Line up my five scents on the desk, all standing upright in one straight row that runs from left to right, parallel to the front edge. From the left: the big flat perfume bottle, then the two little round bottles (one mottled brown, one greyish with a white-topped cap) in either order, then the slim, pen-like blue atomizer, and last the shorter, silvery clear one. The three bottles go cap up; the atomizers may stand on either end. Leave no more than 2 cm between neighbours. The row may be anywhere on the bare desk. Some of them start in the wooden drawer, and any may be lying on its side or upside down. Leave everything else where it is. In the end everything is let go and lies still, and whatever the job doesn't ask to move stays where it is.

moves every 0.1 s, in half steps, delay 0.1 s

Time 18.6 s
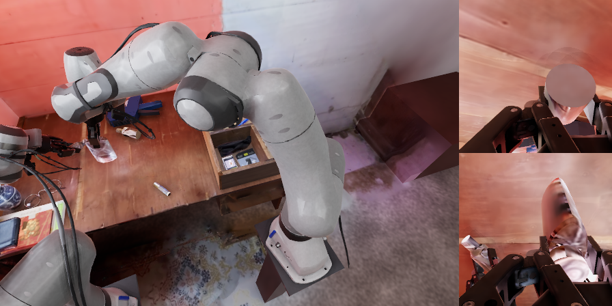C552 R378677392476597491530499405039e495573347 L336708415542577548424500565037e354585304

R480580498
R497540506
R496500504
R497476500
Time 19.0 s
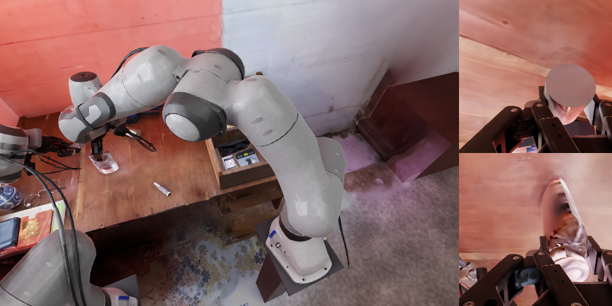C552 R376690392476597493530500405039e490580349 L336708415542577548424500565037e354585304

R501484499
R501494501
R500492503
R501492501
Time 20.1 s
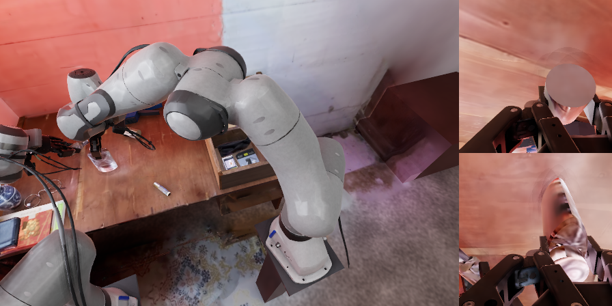C552 R376688392476597492530500405039e490579348 L336709415542577548424501565037e353585304

R496516502 L496518502
R497508500 L497508503
R497506500 L497508503
R497506500499500501523 L499508501500502500524
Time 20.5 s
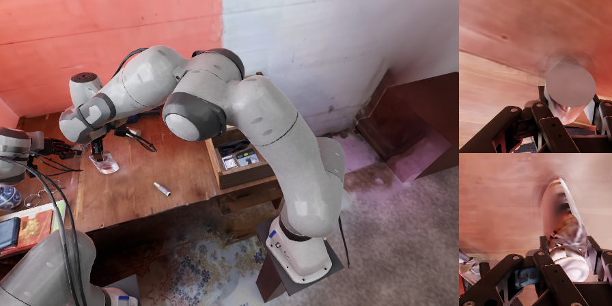C552 R376691392476597493530500405039e489580349 L336711415542577548424501565037e353587305

R497506500499500501523 L496506502500500500524
R497502500499498501523 L497502503500500500524
R497502500500498500517 L499504501500500500516
R496504499500500500508 L499504501501500501507
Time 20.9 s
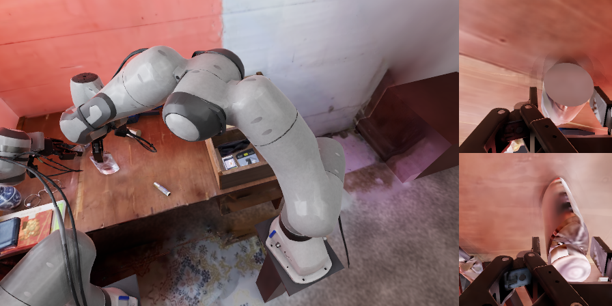C552 R376691392475597492531500405057e489581349 L336712415542577548424501565058e352588305

R499504499
R497504500
hold
hold
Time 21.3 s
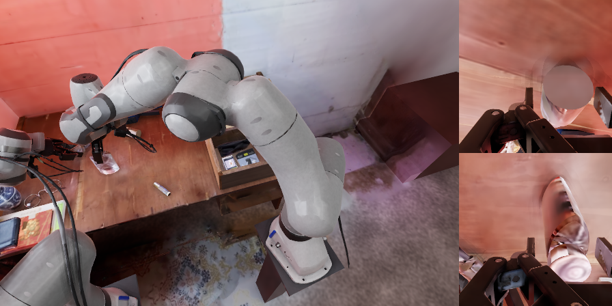C552 R375692392475597492531500405062e489581349 L336713415542577548424500565061e352588305

hold
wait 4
R500458500 L501462499494500503500
R500416500 L501426499490500508500
R532402510493512496500 L501426496469502526500
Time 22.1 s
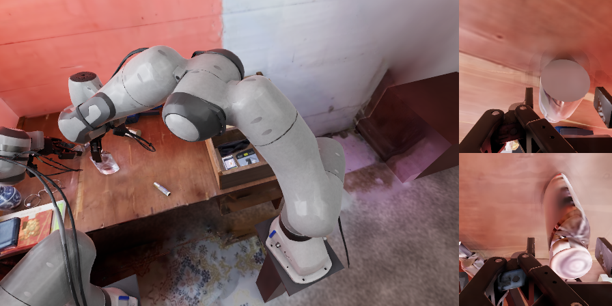C552 R375687392475597493531501405062e490580349 L335708416540578548424500565061e355586306

R559426521488524492500 L500460492451502539500
R591478542483538489492 L501486499444500546500
R607500546480548487492 L497484500447498546500
R620508550478552485495 L488484492447498546500
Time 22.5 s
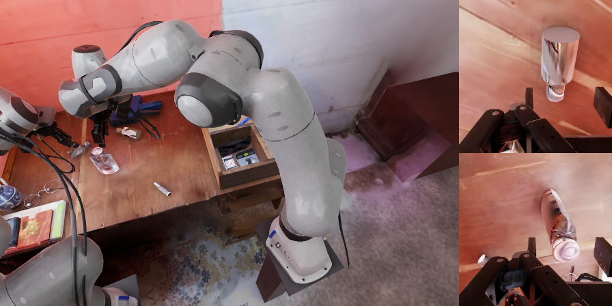C552 R388675399479597488508490401057e499570349 L337699415517597519425500566061e373575314

R616502548477552487500 L493486499447498546500
R613502546477552487500 L505498510447498546500
R614504550477552487500 L505508515447498546500
R614504547477552487492 L505514518448500548500
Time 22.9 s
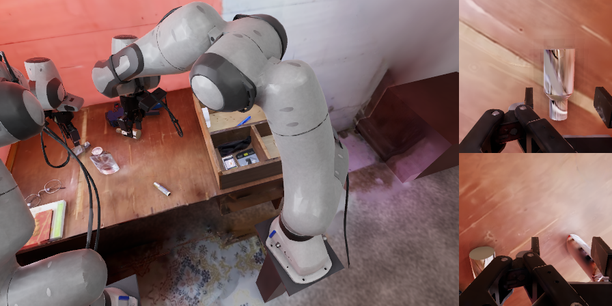C552 R413677410483596480467475409054e507565352 L338698415484597481425501567061e388581327

R614502547477552487492 L507512520448500548500
R613502549477550487494 L503504514472498528500
R611504547477550487500 L496494510492498509500
R611502547477552487500 L480484498
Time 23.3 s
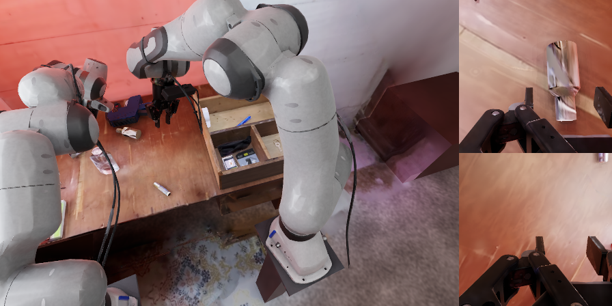C552 R437678422484594470432467435046e514562356 L341702419461581456426501567061e397601341

R611502547477552487500 L488488495
R610502549477552487493 L509502502
R609502550477552487493
R609506550477552487494 L493494499
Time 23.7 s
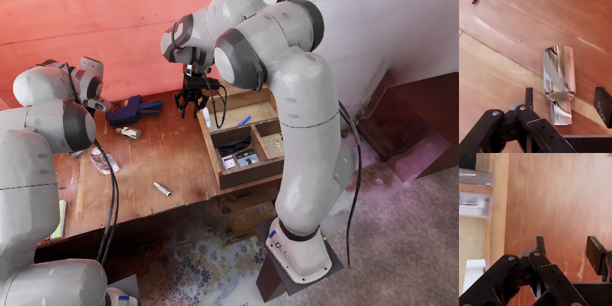C552 R461678433480590462409468473042e520562362 L340701418462582457425501567061e396600340

R607504552475552488500 L494496497
R607504552477552487500
R606504553477552487500 L504500501
R604504552478552488500
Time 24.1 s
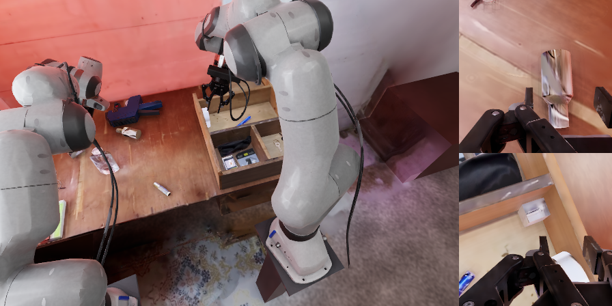C552 R486680444473585456404478517039e525565370 L339700418462582457425501567061e396600340

R606504553478552488500
R602510552477552487500
R594516551477552487500
R570544539483536492500
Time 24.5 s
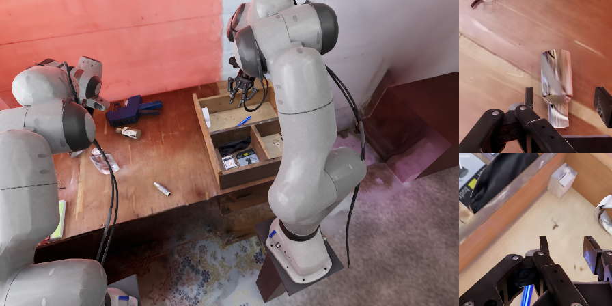C552 R509682455463581455418494556039e530570379 L339700418462582457425500567061e396600340

R549564526490522496500
R519584512496510499500
R503588508
R497548506
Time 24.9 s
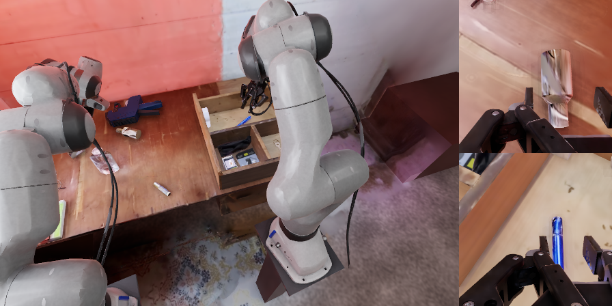C552 R518696459460580455427501568039e532579388 L339700418462582457425500567061e396600340

R499510504
R497486503
R499492499
R501502496
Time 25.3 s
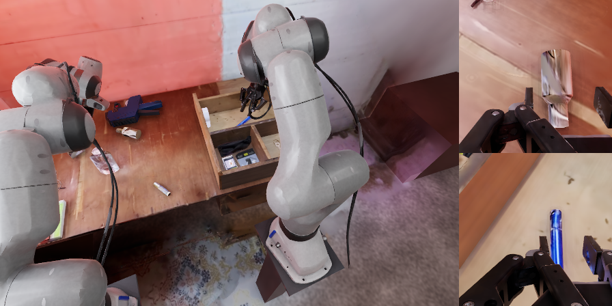C552 R518700460459580455427501568039e532582389 L339700418462582457425500567061e396600340

hold
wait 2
L495520493
L488542486500496500500
L484556485
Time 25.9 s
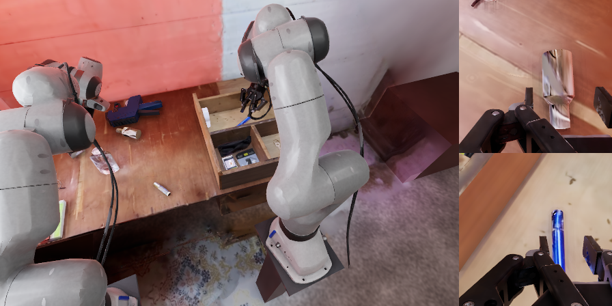C552 R518700460459580455427501568039e532582389 L339702417462581456425501566061e396601340

L485552489
L494530495
L498518496
L496508499501502501460
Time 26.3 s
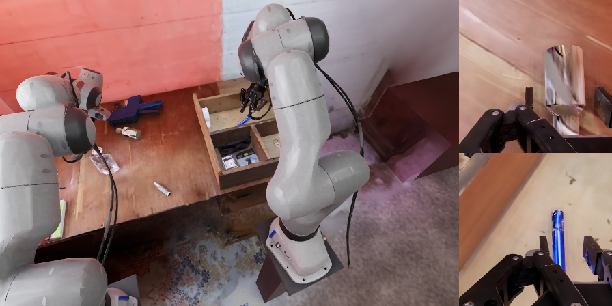C552 R518700460459580455427501568039e532582389 L337711415463582456424501565061e394604341

L496506499501502501460
L496502499500500500460
L499500499500500500460
L497498500500500500462
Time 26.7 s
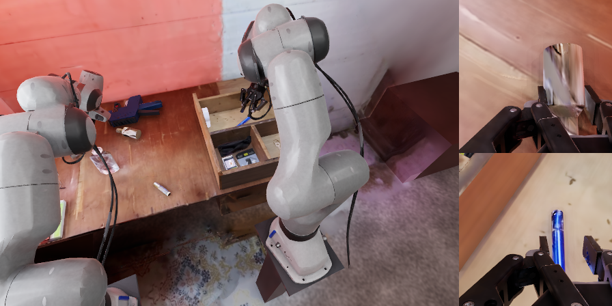C552 R518700460459580455427500568039e532582389 L336712415463582456424500565038e394604341

L499500499500502500463
L500500500500502500463
hold
hold
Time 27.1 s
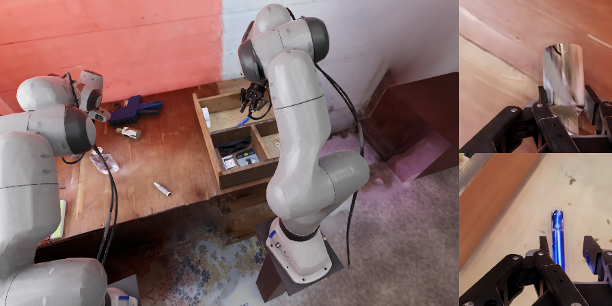C552 R518700460459580455427500568039e532582389 L336713415463582456424501566037e394604341

hold
L503466500501498501490
L509432502503496503490
L530432509520478510490
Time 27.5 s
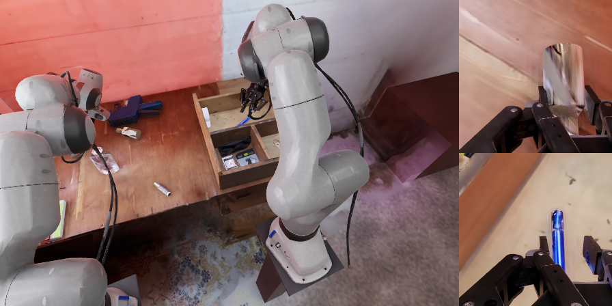C552 R518700460459580455427500568039e532582389 L337709415462582457424499565037e395602340

L547464511536460520490
L557494512542456522490
L556490513541458524490
L557478517541458524490
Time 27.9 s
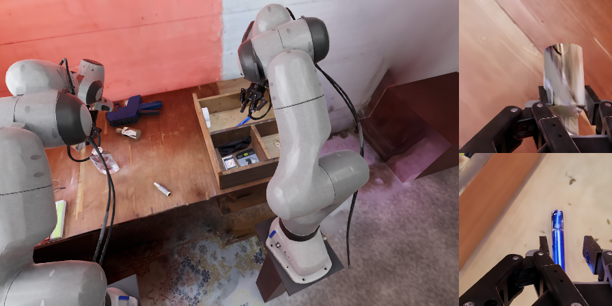C552 R518700460459580455427500568039e532582389 L346701418461586468411474538037e401589336

L557480514541456524490
L556484513541456524490
L552484515541456524490
L553482516541458524490
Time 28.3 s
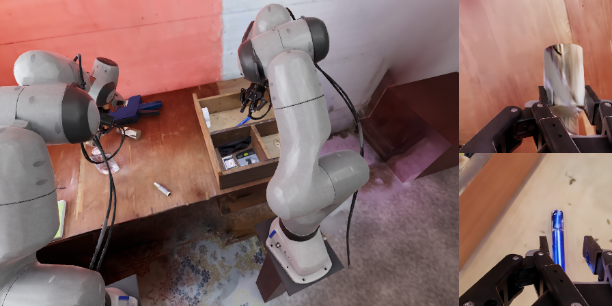C552 R518700460459580455427500568039e532582389 L358696422455587481412453496037e410581332

L553480516541458524490
L554482514541456524490
L553480513541456524490
L550484510542456525490
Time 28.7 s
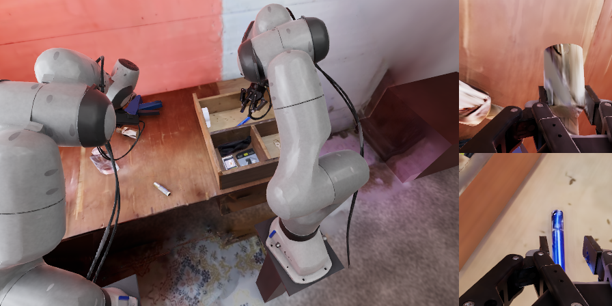C552 R518700460459580455427500568039e532582389 L370692426445583490429447453037e421577329

L547488505542456525490
L544494494541458524490
L542496484539456525490
L541502464539456525490
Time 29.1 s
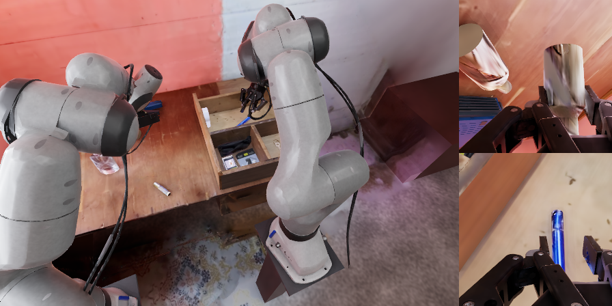C552 R518700460459580455427500568039e532582389 L380690425434575495459458419037e433578327

L542508454541456526490
L538516437542456525490
L532518429541456524490
L524522427535464521490
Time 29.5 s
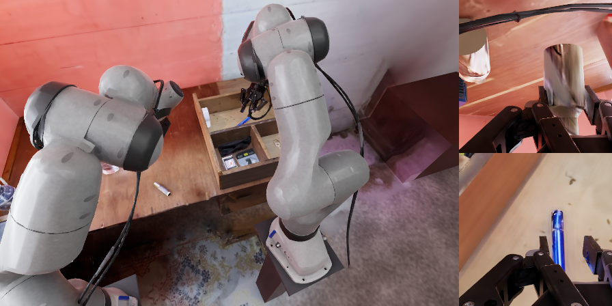C552 R518700460459580455427500568039e532582389 L389692414423564492495482402037e445580323

L517526428531468517490
L497530432517482511490
L483532436503496503490
L483520465
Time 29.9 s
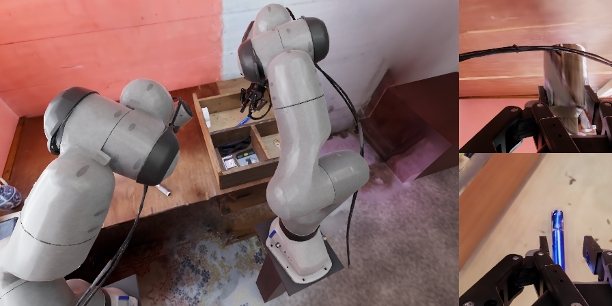C552 R518700460459580455427500568039e532582389 L391698399419557488515499401037e452580319

L494504492
L503492508
L503498503
hold
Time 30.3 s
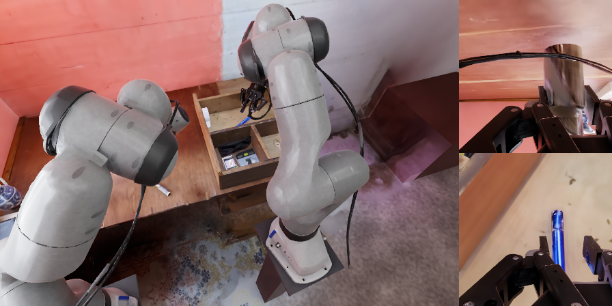C552 R518700460459580455427500568039e532582389 L389699396419558488514500401037e452579318

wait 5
L500510500
L501520499
L500520500
L501514501
